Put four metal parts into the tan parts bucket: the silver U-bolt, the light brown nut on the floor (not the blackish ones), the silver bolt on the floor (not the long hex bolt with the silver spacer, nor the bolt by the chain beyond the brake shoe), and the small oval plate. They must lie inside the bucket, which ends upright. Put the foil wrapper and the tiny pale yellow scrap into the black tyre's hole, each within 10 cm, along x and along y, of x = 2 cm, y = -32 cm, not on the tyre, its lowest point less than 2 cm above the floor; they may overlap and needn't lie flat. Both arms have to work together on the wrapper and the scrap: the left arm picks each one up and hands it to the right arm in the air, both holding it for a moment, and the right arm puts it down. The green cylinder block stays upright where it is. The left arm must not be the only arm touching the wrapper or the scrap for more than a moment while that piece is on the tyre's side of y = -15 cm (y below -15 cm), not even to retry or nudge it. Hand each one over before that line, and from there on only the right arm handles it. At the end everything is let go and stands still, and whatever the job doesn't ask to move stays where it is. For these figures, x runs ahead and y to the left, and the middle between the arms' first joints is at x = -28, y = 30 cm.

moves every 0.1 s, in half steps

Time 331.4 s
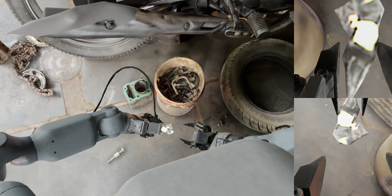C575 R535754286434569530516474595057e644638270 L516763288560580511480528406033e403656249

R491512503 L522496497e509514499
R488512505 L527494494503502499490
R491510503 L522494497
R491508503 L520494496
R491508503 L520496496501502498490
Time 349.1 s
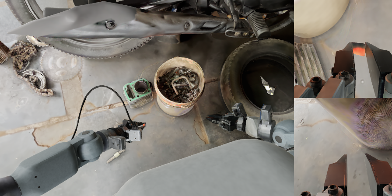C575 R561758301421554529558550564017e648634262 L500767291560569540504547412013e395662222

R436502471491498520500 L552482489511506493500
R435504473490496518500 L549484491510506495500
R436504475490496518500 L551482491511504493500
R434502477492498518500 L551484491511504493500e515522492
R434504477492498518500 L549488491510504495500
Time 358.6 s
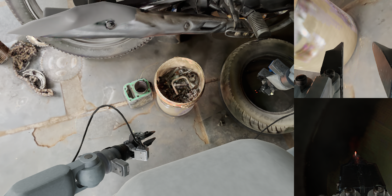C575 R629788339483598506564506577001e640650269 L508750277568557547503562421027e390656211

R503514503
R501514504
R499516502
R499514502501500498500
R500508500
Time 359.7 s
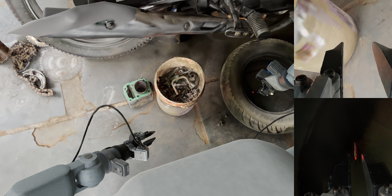C575 R629791340484598506564506577012e638653270 L508750277568557547503562421027e390656211

R500492500
R504448499
R508406496
R506382500
R495382496
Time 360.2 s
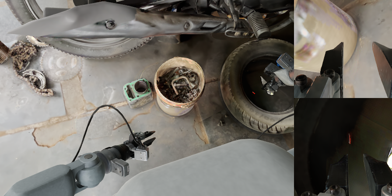C575 R632772340484599507565505576015e645637268 L508750277568557547503562421027e390656211

R494382492
R500380494
R497430495
R493478496
R491504489
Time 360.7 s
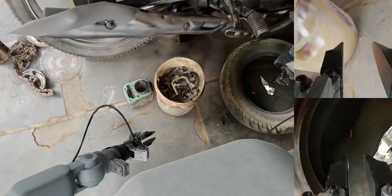C575 R631754339484598507564505577015e649619266 L508750277568557547503562421027e390656211

R497502495
hold
hold
hold
hold
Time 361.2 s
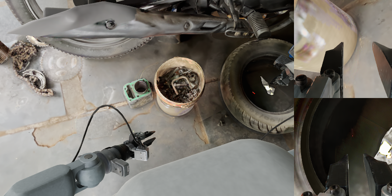C575 R631754339484598507564505577015e649619266 L508750277568557547503562421027e390656211

hold
hold
hold
hold
hold
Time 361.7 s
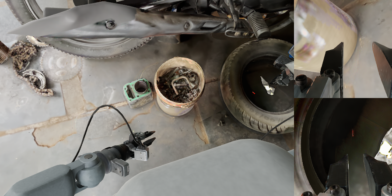C575 R631754339484598507564505577015e649619266 L508750277568557547503562421027e390656211

hold
hold
hold
hold
hold
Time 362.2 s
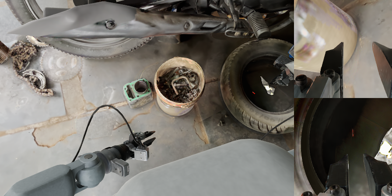C575 R631754339484598507564505577015e649619266 L508750277568557547503562421027e390656211

done
